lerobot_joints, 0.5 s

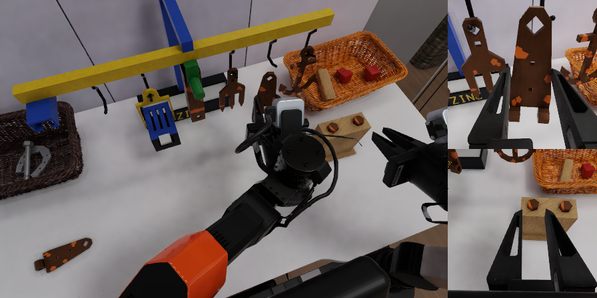R joints 43 54 -53 28 -39 21, 218 -282 245, 91 0 -42, -1 -100 0, 20. L joints -67 131 -102 -28 53 0, 364 -138 224, 97 -23 -9, -23 -97 -2, 37. Camera 89 50 655, 43 -16 -89, -34 -94 0
{"right_j1.pos": 43.0, "right_j2.pos": 54.4, "right_j3.pos": -52.6, "right_j4.pos": 28.3, "right_j5.pos": -38.9, "right_j6.pos": 20.5, "right_grip.pos": 21, "left_j1.pos": -67.0, "left_j2.pos": 130.8, "left_j3.pos": -101.9, "left_j4.pos": -28.0, "left_j5.pos": 52.9, "left_j6.pos": 0.1, "left_grip.pos": 38}

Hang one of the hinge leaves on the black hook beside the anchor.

{"right_j1.pos": 43.0, "right_j2.pos": 54.4, "right_j3.pos": -52.6, "right_j4.pos": 28.3, "right_j5.pos": -38.9, "right_j6.pos": 20.5, "right_grip.pos": 21, "left_j1.pos": -67.0, "left_j2.pos": 138.7, "left_j3.pos": -110.2, "left_j4.pos": -36.3, "left_j5.pos": 54.0, "left_j6.pos": 4.2, "left_grip.pos": 0}
